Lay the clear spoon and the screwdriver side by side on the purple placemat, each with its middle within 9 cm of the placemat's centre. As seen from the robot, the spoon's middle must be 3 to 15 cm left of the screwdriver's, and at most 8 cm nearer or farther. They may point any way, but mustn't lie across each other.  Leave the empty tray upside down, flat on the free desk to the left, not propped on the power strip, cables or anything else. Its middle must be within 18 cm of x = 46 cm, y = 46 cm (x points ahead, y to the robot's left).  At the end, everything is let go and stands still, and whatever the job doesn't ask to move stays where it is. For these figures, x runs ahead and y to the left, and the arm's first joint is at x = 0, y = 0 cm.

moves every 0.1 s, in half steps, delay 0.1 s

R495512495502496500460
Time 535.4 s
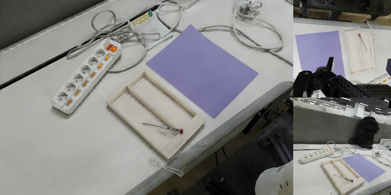C560 R553597385499593463421477443088e588531298

R490524488502494498460
R474558473507484497460
R462588461511476498460
R453616445515466496465
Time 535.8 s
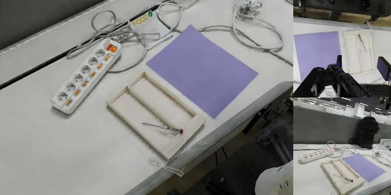C560 R550602383501593463423477441058e588531297

R449632432517460495475
R450638424519458495486
R452640423519458495500
R454638423519458497500
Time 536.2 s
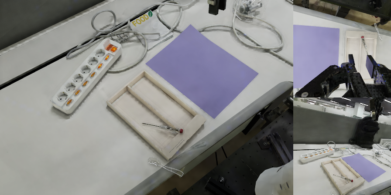C560 R541621375510594469434483427028e588530293

R456638427519456497500
R455636431518456499500
R453636433518456499500
R452636437516460499500
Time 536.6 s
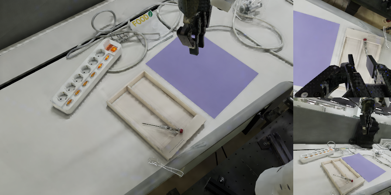C560 R531646362519596480452491413028e586530291

R453640441517462497500
R454644448513470496500
R454650451511478498500
R454652458509488497500
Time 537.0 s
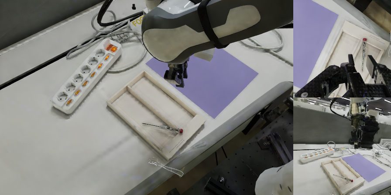C560 R523667352522597490469497405028e579531295

R458656462506494499500
R461644467
R462630471
R464612475
